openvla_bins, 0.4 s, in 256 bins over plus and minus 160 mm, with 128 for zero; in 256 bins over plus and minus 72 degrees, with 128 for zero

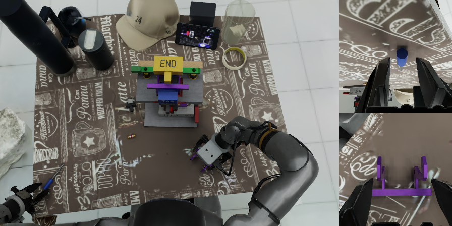R 106 142 814, -43 58 69, -65 -73 21, 68. L -401 237 826, 35 -25 90, -83 -54 17, 28. Camera 873, -2 -27 -96

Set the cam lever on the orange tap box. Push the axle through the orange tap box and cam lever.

126 132 132 128 128 128 210 130 126 133 128 128 128 85
